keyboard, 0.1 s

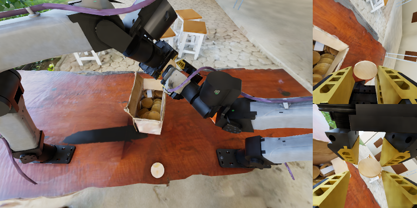R 60 273 319, -50 4 87, 55 -76 35, 63. L 38 254 341, 49 68 54, 61 -71 35, 50. Camera 515, 1 83 56, 100 -1 0

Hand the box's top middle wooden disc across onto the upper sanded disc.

R> a1 w1 x1 L> x5
